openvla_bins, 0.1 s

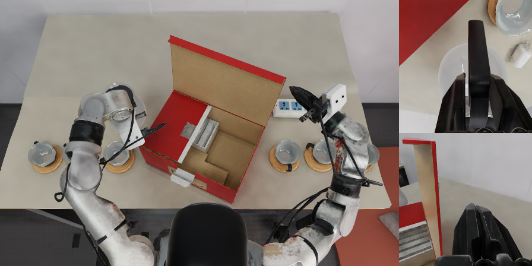R 228 -103 707, -63 -68 37, 77 -57 28, 0. L -196 -29 797, -9 17 98, -92 37 -14, 19. Camera 876, -1 -43 -90

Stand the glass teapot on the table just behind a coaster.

128 128 128 128 128 128 0 128 131 133 126 128 126 0
